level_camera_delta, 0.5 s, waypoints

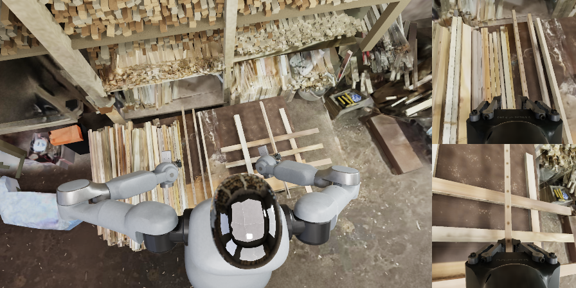R 322 1491 452, 37 82 43, 86 -47 17, 12. L -236 1379 388, -3 90 44, 100 0 8, 31. Camera 1579, -1 94 33, 100 1 0

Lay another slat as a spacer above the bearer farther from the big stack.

R635509496503499479488 L601604491502493501500
